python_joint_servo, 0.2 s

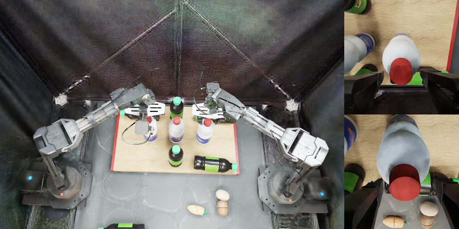R joints -34 8 -9 0 91 56, 222 -132 228, 0 1 -100, 0 -100 -1, 50. L joints 33 12 -15 0 93 124, 237 115 227, -1 0 -100, 1 100 0, 50. Camera -212 6 1238, 42 1 -91, 2 -100 0
right.servo_j([-0.597, 0.140, -0.162, -0.005, 1.590, 0.981])
right.gripper.move(0.050)
left.servo_j([0.585, 0.218, -0.263, 0.002, 1.624, 2.166])
left.gripper.move(0.050)

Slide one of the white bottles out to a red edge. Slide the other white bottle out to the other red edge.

right.servo_j([-0.598, 0.146, -0.163, -0.007, 1.588, 0.984])
left.servo_j([0.583, 0.215, -0.261, 0.003, 1.624, 2.167])
